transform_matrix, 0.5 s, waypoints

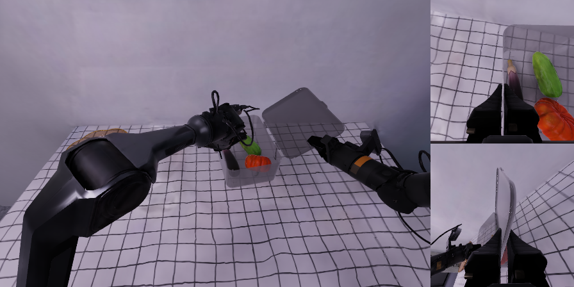R 394 -255 145, 88 38 -30, 2 -64 -76, 10. L 437 14 84, 47 8 -88, 19 -98 2, 2. Camera 7 17 549, 69 2 -72, 0 -100 -2
right matrix: 0.481 0.018 0.877 0.394 -0.665 -0.645 0.378 -0.255 0.572 -0.764 -0.298 0.145; gripper: 0.010
left matrix: 0.861 0.193 0.472 0.437 0.178 -0.981 0.077 0.014 0.477 0.017 -0.878 0.084; gripper: 0.002

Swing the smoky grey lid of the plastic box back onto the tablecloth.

right matrix: 0.479 -0.279 0.833 0.390 -0.844 -0.408 0.348 -0.264 0.243 -0.869 -0.431 0.087; gripper: 0.049
left matrix: 0.861 0.190 0.472 0.438 0.174 -0.982 0.077 0.014 0.478 0.016 -0.878 0.084; gripper: 0.000
